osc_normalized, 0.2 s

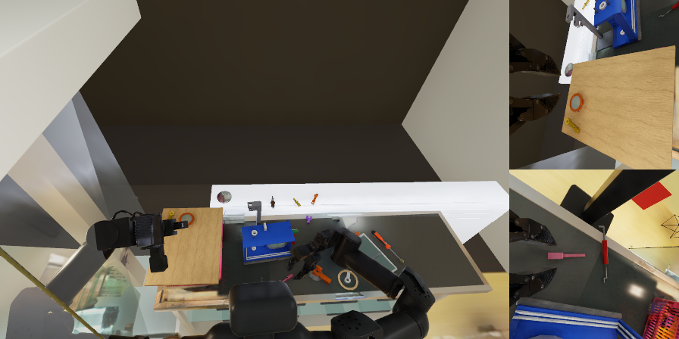R 344 -185 36, -22 43 -87, 88 47 1, 36. L 435 279 314, 57 -16 -81, -1 98 -20, 31. Camera -85 24 1179, 68 -4 -73, -3 -100 2

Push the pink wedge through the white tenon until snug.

[-0.008, 0.018, -0.033, 0.000, 0.000, 0.000, 0.31, 0.000, 0.000, 0.000, 0.000, 0.000, 0.000, 0.40]
